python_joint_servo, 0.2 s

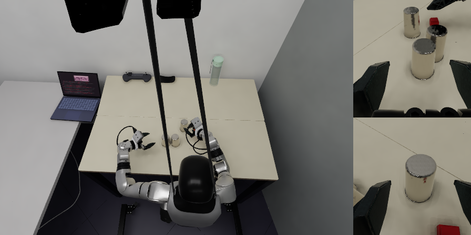R joints -51 -10 15 8 17 52 17, 414 -8 101, 71 56 -42, 62 -78 0, 67. L joints -13 62 7 17 -39 9 -72, 313 212 125, 51 -79 -34, -84 -55 0, 66. Camera -162 42 1031, 56 2 -83, 1 -100 -2
right.servo_j([-0.887, -0.182, 0.254, 0.134, 0.291, 0.909, 0.305])
right.gripper.move(0.067)
left.servo_j([-0.226, 1.085, 0.126, 0.301, -0.679, 0.152, -1.251])
left.gripper.move(0.066)

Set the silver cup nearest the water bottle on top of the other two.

right.servo_j([-0.888, -0.183, 0.253, 0.135, 0.290, 0.909, 0.305])
right.gripper.move(0.068)
left.servo_j([-0.227, 1.085, 0.124, 0.307, -0.678, 0.149, -1.254])
